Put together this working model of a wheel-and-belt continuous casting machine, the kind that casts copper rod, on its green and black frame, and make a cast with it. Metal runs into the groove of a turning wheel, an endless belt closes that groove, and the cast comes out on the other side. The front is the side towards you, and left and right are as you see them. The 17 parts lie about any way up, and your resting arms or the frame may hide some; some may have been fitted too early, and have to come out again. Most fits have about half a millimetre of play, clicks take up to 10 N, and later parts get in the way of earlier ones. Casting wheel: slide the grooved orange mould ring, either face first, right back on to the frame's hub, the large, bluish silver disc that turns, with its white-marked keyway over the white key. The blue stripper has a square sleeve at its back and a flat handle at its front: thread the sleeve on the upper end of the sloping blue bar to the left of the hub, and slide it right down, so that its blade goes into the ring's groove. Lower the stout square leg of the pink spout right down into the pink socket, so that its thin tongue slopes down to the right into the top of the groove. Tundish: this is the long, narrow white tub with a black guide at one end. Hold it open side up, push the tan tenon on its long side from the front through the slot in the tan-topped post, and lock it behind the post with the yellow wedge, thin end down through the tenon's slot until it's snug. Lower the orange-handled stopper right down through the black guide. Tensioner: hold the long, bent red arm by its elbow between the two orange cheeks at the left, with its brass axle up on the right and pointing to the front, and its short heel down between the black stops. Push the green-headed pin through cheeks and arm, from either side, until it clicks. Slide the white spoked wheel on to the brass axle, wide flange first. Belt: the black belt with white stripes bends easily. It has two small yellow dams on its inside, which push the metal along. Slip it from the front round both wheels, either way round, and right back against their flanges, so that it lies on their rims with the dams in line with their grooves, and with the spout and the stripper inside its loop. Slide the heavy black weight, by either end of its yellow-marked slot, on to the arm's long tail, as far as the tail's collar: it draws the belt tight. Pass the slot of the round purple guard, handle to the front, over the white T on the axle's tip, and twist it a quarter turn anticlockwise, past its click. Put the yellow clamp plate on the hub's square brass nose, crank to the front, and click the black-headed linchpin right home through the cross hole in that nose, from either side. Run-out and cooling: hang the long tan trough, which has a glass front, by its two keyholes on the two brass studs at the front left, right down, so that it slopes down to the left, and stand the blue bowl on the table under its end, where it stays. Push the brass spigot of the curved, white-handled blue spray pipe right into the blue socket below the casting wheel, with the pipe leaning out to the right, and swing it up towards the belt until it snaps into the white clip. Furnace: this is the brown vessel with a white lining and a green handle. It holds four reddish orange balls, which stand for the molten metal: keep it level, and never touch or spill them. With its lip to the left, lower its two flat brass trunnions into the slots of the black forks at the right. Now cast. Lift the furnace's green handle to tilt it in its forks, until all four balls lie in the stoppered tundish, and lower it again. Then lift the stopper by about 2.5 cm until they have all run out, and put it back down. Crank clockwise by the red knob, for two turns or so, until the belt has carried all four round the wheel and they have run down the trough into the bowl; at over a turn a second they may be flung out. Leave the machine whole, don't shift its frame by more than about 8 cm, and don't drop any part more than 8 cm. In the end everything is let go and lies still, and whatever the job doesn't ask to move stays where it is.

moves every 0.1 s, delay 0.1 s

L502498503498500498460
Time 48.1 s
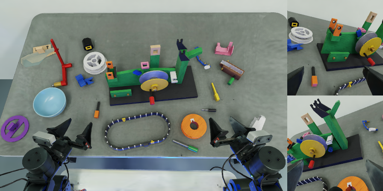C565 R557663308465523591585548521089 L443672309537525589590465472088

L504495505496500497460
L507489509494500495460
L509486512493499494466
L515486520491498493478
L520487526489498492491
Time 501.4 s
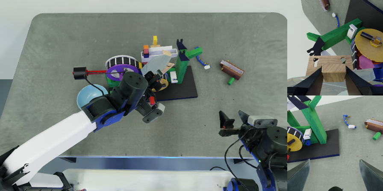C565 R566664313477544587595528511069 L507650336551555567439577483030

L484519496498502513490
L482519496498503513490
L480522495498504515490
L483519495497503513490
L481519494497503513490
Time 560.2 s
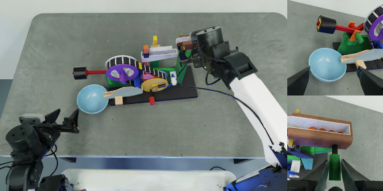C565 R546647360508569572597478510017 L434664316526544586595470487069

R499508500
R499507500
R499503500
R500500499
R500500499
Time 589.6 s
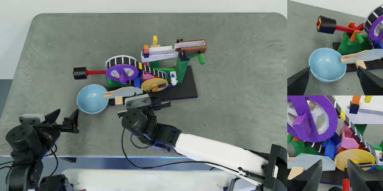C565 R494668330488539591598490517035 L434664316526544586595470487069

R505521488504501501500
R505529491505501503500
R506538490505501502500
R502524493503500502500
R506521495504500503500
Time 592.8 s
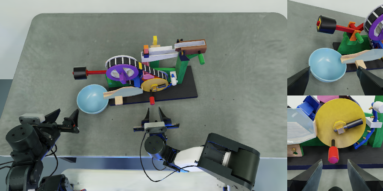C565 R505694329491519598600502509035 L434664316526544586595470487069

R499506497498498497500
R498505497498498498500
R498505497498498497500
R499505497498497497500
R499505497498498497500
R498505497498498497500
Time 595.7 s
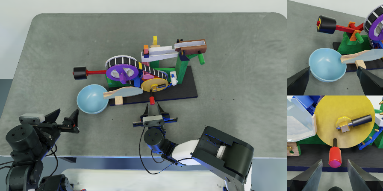C565 R504697335489521597599499511035 L434664316526544586595470487069

R499504499
R498504498498498498500
R498504498498498498500
R499504498
R499502499
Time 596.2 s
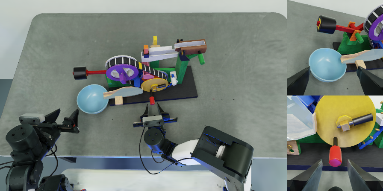C565 R504698335489522597599498511035 L434664316526544586595470487069

R499502499
R499502499
R499502499
R499502499
R499502499
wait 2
R500498503501501501500
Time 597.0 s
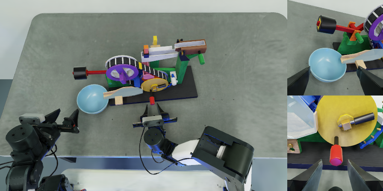C565 R503698335488523597599498513035 L434664316526544586595470487069

R501496507502502503500
R501496509502502503500
R500499509
R499501508
R499501507
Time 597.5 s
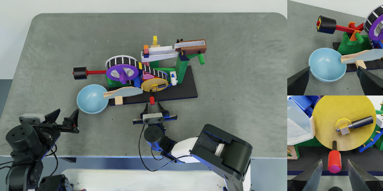C565 R504698338490521597599500510035 L434664316526544586595470487069

R499500504500500500465
R499499502500500500465
R499500500500500500479
R500501500500500500482
R500501500500500500482
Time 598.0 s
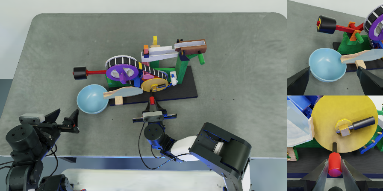C565 R504697339490521597599500510019 L434664316526544586595470487069

R500501500500500500482
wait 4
R496498500
R493497499
R489492499
R485487498
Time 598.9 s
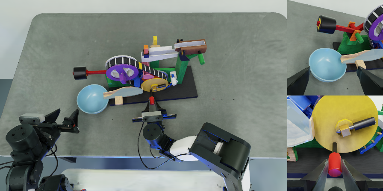C565 R503697339492522597600498509019 L434664316526544586595470487069

R484480498
R486475498
R492472499
R498471500
R506472501
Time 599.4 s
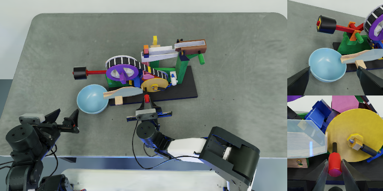C565 R498688338489522597599499512019 L434664316526544586595470487069

R511475502
R517480503
R521484503
R525490504
R527496504
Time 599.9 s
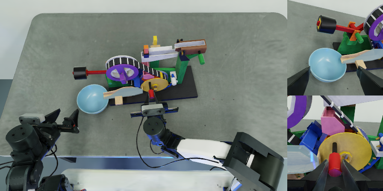C565 R504680339488521597599502512019 L434664316526544586595470487069

R526503504
R526508504
R523514503
R520519503
R514523503
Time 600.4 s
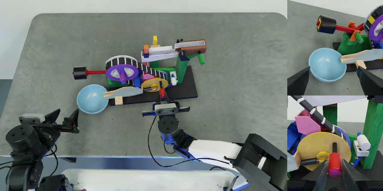C565 R515683340489520597599502510019 L434664316526544586595470487069

R509524502
R501523501
R496521500
R491519499
R487517499
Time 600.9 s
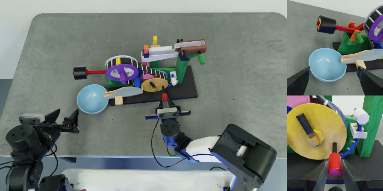C565 R515694340490521597599500511019 L434664316526544586595470487069

R483513498
R480510498
R478504497
R476500497
R477494497
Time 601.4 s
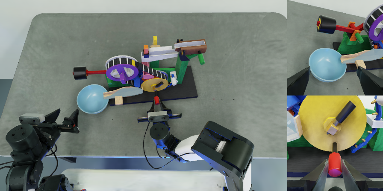C565 R507698340491521597600499510019 L434664316526544586595470487069

R477489497
R481483498
R483479498
R489475499
R493472499
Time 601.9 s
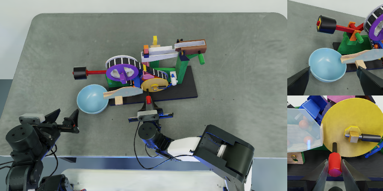C565 R499693339490523597599498511019 L434664316526544586595470487069

R500471500
R507472501
R514477502
R518481503
R522487503
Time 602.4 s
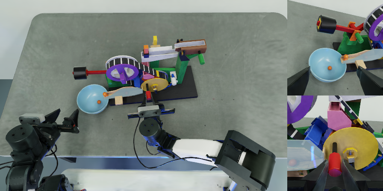C565 R501681339488521597599501512019 L434664316526544586595470487069

R525492503
R526498504
R526504504
R524511504
R522515503
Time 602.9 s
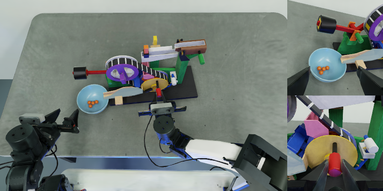C565 R511680340489520597599502511019 L434664316526544586595470487069

R517520503
R513523502
R506524501
R501524501
R495521500
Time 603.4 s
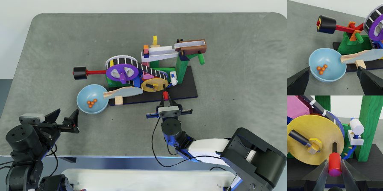C565 R516691340490521597599500510019 L434664316526544586595470487069

R490519500
R485516499
R482513498
R481508498
R481504498
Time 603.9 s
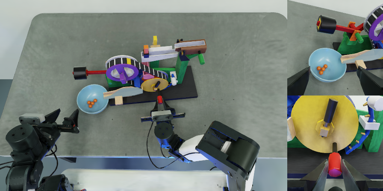C565 R510698340490521597599499510019 L434664316526544586595470487069

R485502498
R487499498
R488497499
R489497499
R489496499
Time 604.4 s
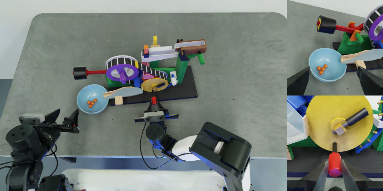C565 R505698339491521597600498509019 L434664316526544586595470487069

R491497499
R490495499
R489494499
R491495499
R494496499
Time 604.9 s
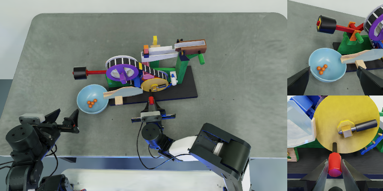C565 R502697339492521597600498509019 L434664316526544586595470487069

R495497499
R496497499
R496497500
R495497500
R495497499
R496497499
R496497500
R495497500
R495497499
R496497499
R496497500
R495497500
R495497499
R496497499
R496497500
R495497500
R495497499
R496497499
R496497500
R495497499
R495497499
R496497500
R496497500
R498499499500499501490
R500500499500500500490
R500500499500500500518
R500500499500500500518
R499500499500499500515
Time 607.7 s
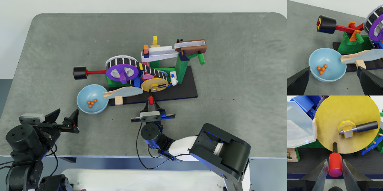C565 R502697339492522597600498509034 L434664316526544586595470487069

hold
hold
hold
hold
hold
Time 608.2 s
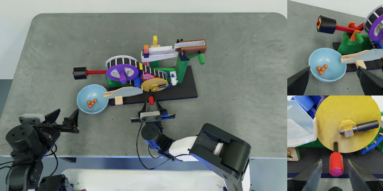C565 R502697339491522597600498510035 L434664316526544586595470487069

hold
R501497492
R502496483
R508491474499501501534
R516489471498502501534
R514492481498502501522
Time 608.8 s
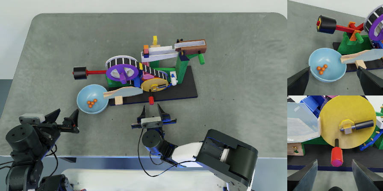C565 R504694330489522597599499512065 L434664316526544586595470487069

R521492489497502502505
R529489491496501503500
R534484491496500504500
R522492495497500502500
R523493496496500502500
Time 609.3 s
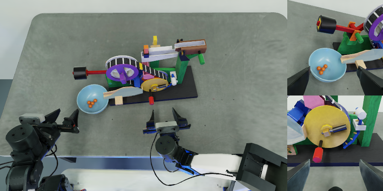C565 R515687325488525596599504511070 L434664316526544586595470487069

R529490494495499503500
R535485493495500504500
R524493495495500502500
R524494495495499502500
R529490494495499503500
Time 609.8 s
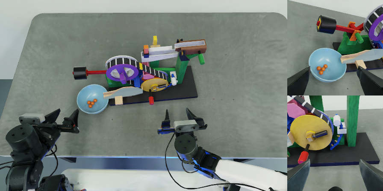C565 R527682322486531594599510512070 L434664316526544586595470487069

R534486493495499504500
R524493494495499501500
R524494493494499501500
R529490493494499502500
R534485493495500504500
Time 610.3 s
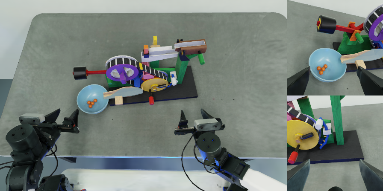C565 R541675320483535592598517512070 L434664316526544586595470487069

R523491494496499502500
R523491493495498502500
R528487492495498502500
R529484491496498503500
R518491492496498502500
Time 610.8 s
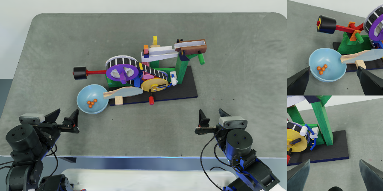C565 R555669317481540590597523510070 L434664316526544586595470487069

R514493494497497501500
R515492495498498501500
R514489495499498502500
R510491495
R508492496499498501500
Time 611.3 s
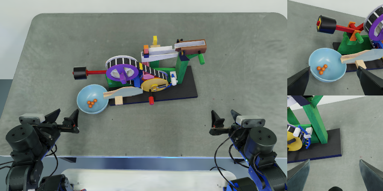C565 R562667315479543588596526510070 L434664316526544586595470487069

R505494497
R504494497
R505495497
R506493497500500501500
R506492497
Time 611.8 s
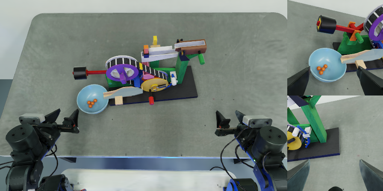C565 R565665314478544587596527511070 L434664316526544586595470487069

R505493498
R502495498
R500496499
R500497499
R500496500
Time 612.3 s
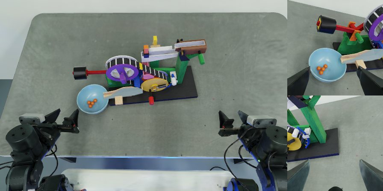C565 R566664314477545587596528511070 L434664316526544586595470487069

R500496500
R501497499
R500497499
R500497499
R500496499
R501496499
R501497499
R500496500
R500496500
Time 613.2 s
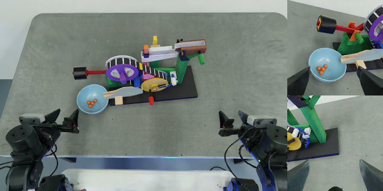C565 R566664314477545587595528511070 L434664316526544586595470487069

R500496500
R501496500
R501496500
R501496500
R500496500
R500496500
R500496500
R501496500
R501496500
R501496500
R501496500
R501496500
R501496500
R501497500
R501498500
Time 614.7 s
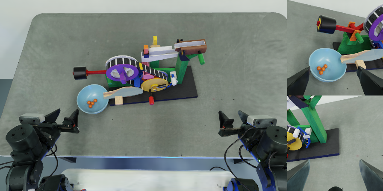C565 R566664314477544587595528511070 L434664316526544586595470487069

hold
hold
hold
hold
hold
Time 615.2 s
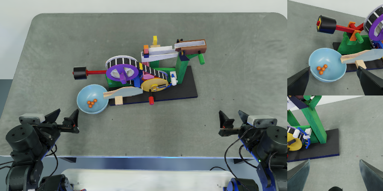C565 R566664314477544587595528511070 L434664316526544586595470487069

hold
hold
hold
hold
hold
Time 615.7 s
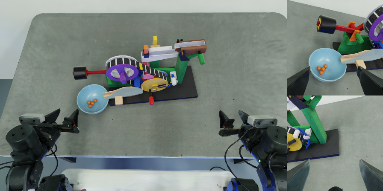C565 R566664314477544587595527511070 L434664316526544586595470487069

done
